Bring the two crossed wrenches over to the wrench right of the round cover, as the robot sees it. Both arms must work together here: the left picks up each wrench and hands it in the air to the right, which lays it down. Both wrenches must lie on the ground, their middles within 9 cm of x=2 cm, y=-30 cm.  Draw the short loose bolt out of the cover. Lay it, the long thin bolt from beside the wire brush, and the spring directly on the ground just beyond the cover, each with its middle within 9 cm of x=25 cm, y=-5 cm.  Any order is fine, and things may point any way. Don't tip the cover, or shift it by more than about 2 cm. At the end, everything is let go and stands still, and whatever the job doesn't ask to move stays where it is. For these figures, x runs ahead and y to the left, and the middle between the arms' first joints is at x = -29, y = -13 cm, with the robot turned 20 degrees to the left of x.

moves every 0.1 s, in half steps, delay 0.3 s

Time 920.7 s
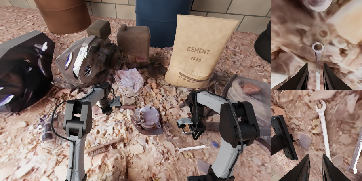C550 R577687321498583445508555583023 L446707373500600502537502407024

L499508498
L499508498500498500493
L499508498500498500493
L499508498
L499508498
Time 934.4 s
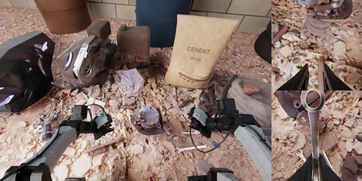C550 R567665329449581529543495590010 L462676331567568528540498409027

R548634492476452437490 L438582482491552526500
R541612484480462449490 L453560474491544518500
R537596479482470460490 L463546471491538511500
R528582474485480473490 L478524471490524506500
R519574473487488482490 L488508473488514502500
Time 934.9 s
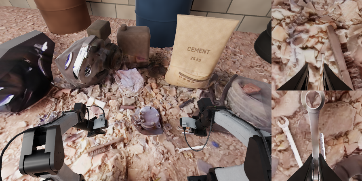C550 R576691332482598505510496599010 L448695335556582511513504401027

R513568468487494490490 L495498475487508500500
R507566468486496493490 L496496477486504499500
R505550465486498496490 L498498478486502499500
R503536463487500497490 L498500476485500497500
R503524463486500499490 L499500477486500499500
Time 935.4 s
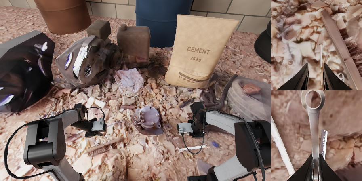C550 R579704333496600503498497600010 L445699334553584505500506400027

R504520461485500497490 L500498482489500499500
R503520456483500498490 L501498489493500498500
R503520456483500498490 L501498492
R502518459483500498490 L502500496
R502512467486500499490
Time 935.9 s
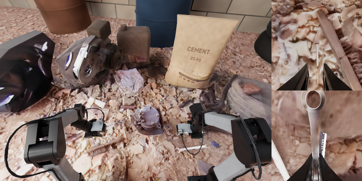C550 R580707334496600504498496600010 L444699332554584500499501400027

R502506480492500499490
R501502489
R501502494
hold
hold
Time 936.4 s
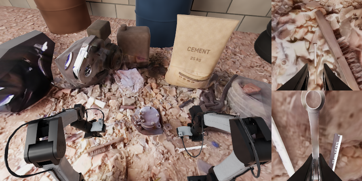C550 R580709329497600498497502600010 L444699331554584499499499400027

hold
R500500500500502500516 L513518503
R500500500500502500516 L525536505
R500500500500500500513 L535550505
L542556504
R498478504 L530550508
R498456507 L517544514506496501500
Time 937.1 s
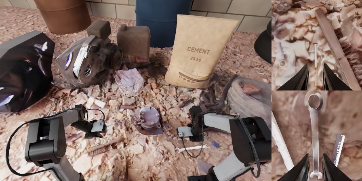C550 R580709329497600497497503600025 L445702331554584498499499400027

R499434511 L507528512507496499500
R498416520 L505514506506498498500
R497414515506502501500 L504506502504498499487
R499426506 L503506500503498500487
R500438497 L502506499501498502494
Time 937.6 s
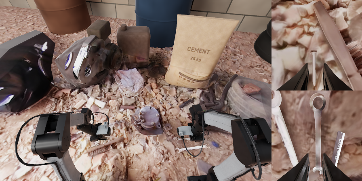C550 R580705328497600495497505600025 L449710331554584498499498400026

R500456497 L501506494
R500458500 L501506494500500503486
R499460506 L501506494500500503486
R499458508508500501500 L499506493498500504492
R499458511508500501500 L498506494498500504492
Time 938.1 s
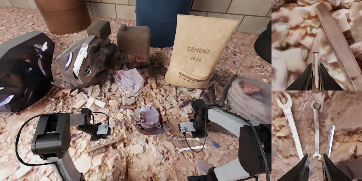C550 R580695329497600494497506600025 L450710332555583500500500400012

R499460511508500501500 L498506494498500504492
R499460511508500501500 L498506494
R499462511508500501500 L498506494
R499466511508500501500 L498506494
R499472514508500501500 L498506494
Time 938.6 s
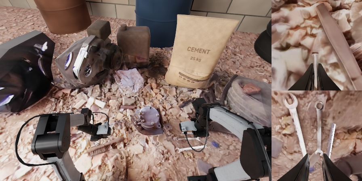C550 R580691328497600493498507600025 L450710332556583500500500400009

R499478514508500501500 L498506494
R499478514508500501500 L498506494
R498478517510500502500 L498506494
R498478517510500502500 L498506494
R499482514508500501500 L498506494
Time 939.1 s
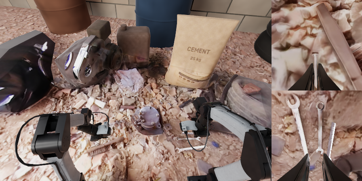C550 R580689327498600493498507600025 L450710332556583500500500400009

R499488508 L498506494
R500496503 L498506494
L498506494
L498506494
L498506494
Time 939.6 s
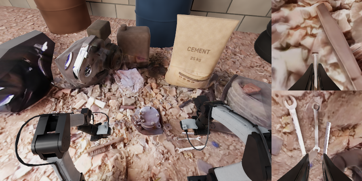C550 R580687329497600497497503600025 L450710332556583500501500400009

L499484496
L497462497
L501440510
L503420526501498504492
L510420562505494503492
L517430580503490503492
L530440608503484503492
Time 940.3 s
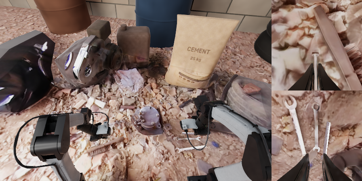C550 R580686329497600497497503600025 L450707331554584499501498400009

L538450627500480503492
L552460634497476503492
L560460637496472501492
L572464633496470498492
L583470631497468497492
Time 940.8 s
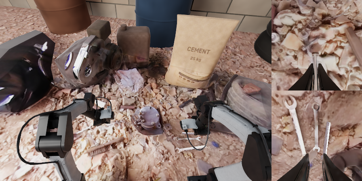C550 R580686329497600497497503600025 L455695353552585507506505400009

L596484621498468494492
L606494615499468493492
L618506604501468489492
L627510602504468486492
L636516595506468482492
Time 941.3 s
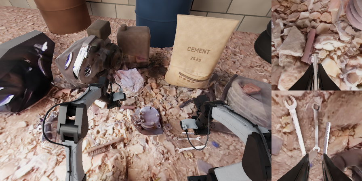C550 R580686329497600497497503600025 L472690379551584515521505402009

L642516592507468481492
L638514578508470478492
L635510567509470477492
L607508554508474478492
L588504549509478480492
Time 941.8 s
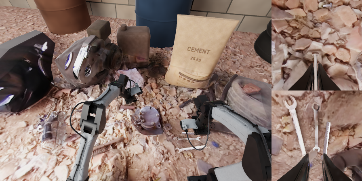C550 R580686329497600497497503600025 L499697394554581521536501407009

L560506547510484484492
L543512545511488488492
L529518541512492493492
L525520536513494494492
L523508528512498495492
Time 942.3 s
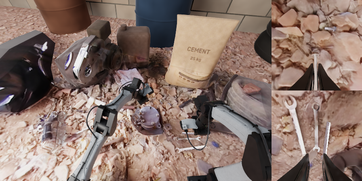C550 R580686329497600497497503600025 L518705399559577526546495411009

L521492525513498494492
L515492521512500495492
L510494515509500498492
L510494515509500498492
L510494515509500498492
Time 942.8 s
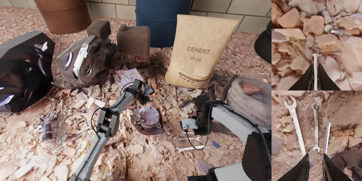C550 R580686329497600497497503600025 L520709402559575529548496413009

L507494512509500498492
L505496509506500498492
L505496506
hold
hold
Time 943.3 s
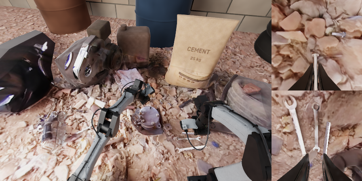C550 R580686329497600497498503600025 L521708403560574531548498413009

hold
hold
hold
L500500500500500500515
L500500500500500500515
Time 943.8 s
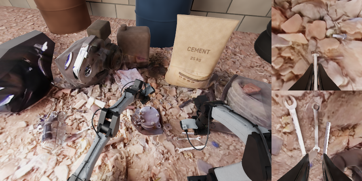C550 R580686329497600497498503600025 L521708404560573532548499412009

L500500500500500500512
hold
hold
hold
hold
hold
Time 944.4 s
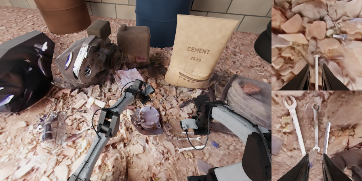C550 R580686329497600497498503600025 L521708404560573532548499412023

L492480496
L484462493
L470442489498496501521
L464400494502494499521
L444378505502480499511
L423380514497466500500
L381394516488442502500
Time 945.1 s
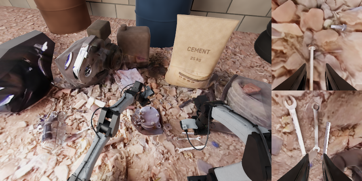C550 R580686329497600497498503600025 L520712400558576528548495413038

L351404515483424504500
L330410499478412505500
L329406492480406504500
L329408473483404504500
L332414461484404503500
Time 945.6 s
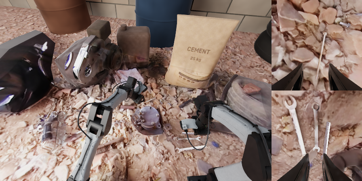C550 R580687329497600497498503600025 L503700398547581534570490429044

L330426444485404504500
L333434434488404505500
L332444424491402505500
L333450418494400505500
L334460417498398507500
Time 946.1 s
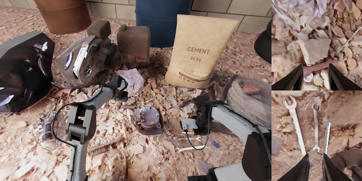C550 R580687329497600497498503600025 L473689391521588542597486479044

L336466416499396508500
L341478422503394510500
L343484428506394513500
L352494444510396515500
L356500459514398517500
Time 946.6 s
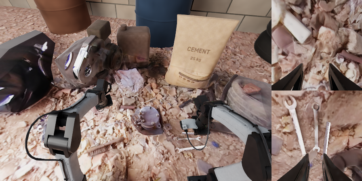C550 R580687329497600497498503600025 L445686376493591540592490538044

L368510485515404518500
L378524503517410520500
L391544523514422520500
L402546532514432520500
L419530528514446517500
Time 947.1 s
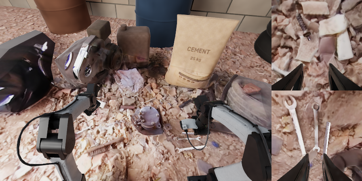C550 R580687329497600497498503600025 L421689370465588531555492583044

L434514521514456517500
L453496506509470514500
L465486498505482512500
L472484492501488510500
L474484488499492508500
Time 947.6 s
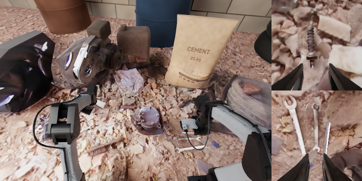C550 R580687329497600497498503600025 L408700377450584522524489596044

L475484489499492508500
L475486489499494508500
L478488490498494507500
L487490490497496505500
L495490494
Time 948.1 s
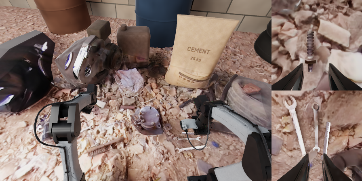C550 R580687329497600497498503600025 L406700378447582522520487597044

L500492497
L502494499
hold
hold
L503498500
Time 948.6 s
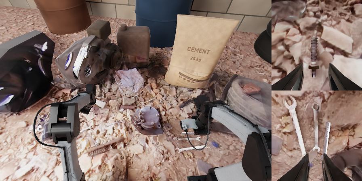C550 R580687329497600497498503600025 L404699377444581519518489598044

L503498503
L503498503
L503498503
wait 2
L491512505502502499500
L480524507
L481524508
L475534505499504498500
L480544501496506498500
L483552501496508498500
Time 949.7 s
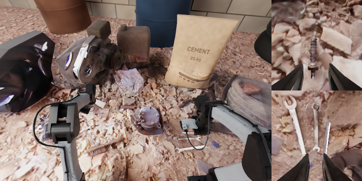C550 R580687329497600497498503600025 L402699378444580520517488598044

L486556496493508498500
L493558495492506496500
L499556496492506496500
L502556493493504495500
L502556493493504495500
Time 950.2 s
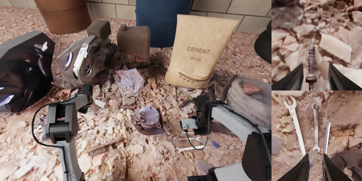C550 R580687329497600497498503600025 L398700379443579522518486597044

L504552492493504495500
L502548490493504495500
L504544489493504495500
L504540489492504496482
L502538490492504496482
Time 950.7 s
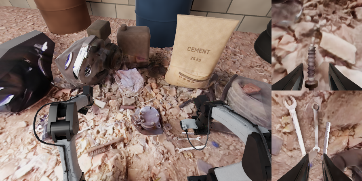C550 R580687329497600497498503600025 L398703379443579522519486597044

L501538489492504496490
L502534490493502495500
L501522492495502497500
L500508497
L502502499499500498474
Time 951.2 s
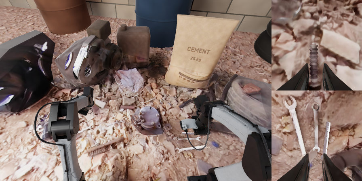C550 R580687329497600497498503600025 L398707379444580522520487597026

L502502499500500500474
L500502497500500500480
L500502497500500500480
L500502497499500498480
L500502497
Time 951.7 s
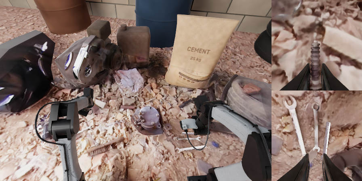C550 R580687329497600497498503600025 L398708379445580521521488597022

hold
hold
L500502497
L500502497
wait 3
L500480497
L502458499
L511432491497506497490
L520408486497512497490
L540390477497526497490
L555384469497538497490
L564398465497546497490
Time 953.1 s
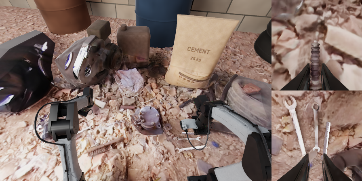C550 R580687329497600497498503600025 L399707377447582519522492597021

L572416468497552497490
L585436489496560495490
L593444508496568495490
L613450541498580494490
L630452559499592493490
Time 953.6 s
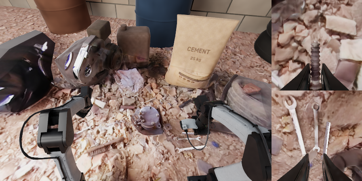C550 R580687329497600497498503600025 L408694367457587524542496591021

L645454580502598493490
L653454599508602494490
L660470604509602495490
L663488596505602496490
L668494586507600496490
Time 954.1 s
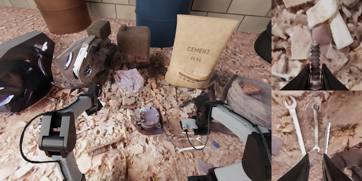C550 R580687329497600497498503600025 L430691372479592533581498558021

L672492581512600495490
L674490568516598494490
L679492562519598495490
L682494549523598494490
L687496540525600492490
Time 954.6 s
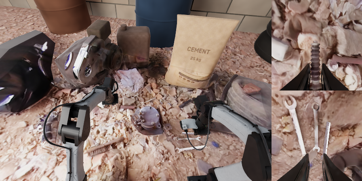C550 R580687329497600497498503600025 L460694388506593537600493501021

L688498523528600490490
L689498514529600488490
L673496499531592487490
L663494492531586484490
L633494488527570485490
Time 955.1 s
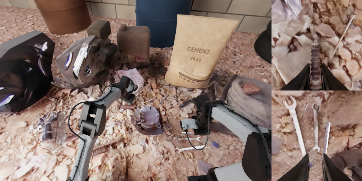C550 R580687329497600497498503600025 L491700395532589532582491444021

L613492495525556487490
L584498500521538488490
L566506505518526490490
L552512509514516491490
L550510516515510490490
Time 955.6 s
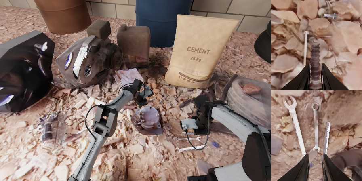C550 R580687329497600497498503600025 L515707393550584523549494413021

L544496515515508490490
L536496509512506493490
L532496504509506495490
L531496503509504495490
L531496503507504496490
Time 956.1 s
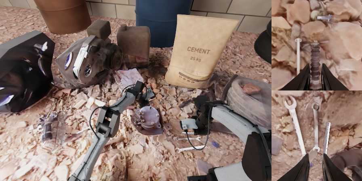C550 R580687329497600497498503600025 L519711393553582522543496410021

L530496501507504496490
L527496501506504498490
L516498500
L507496502
L498494501
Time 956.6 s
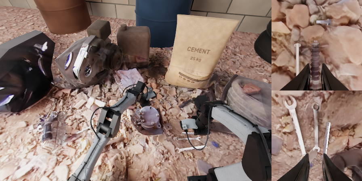C550 R580687329497600497498503600025 L521711394554581523542498409021

L497496503
L497496503
L497496503
L496496501
L497496503
L497496503
L497496503
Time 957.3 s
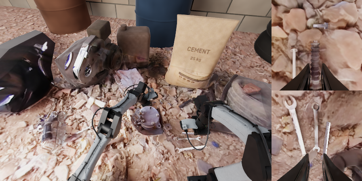C550 R580687329497600497498503600025 L523711394555580523541499409021

L498496501
L498496501
L497496503
L498496501
L498496501
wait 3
L498496501500500500515
L500496500500500500515
L500496500500500500513
L503494503
L501494504
L503494503
L504494505
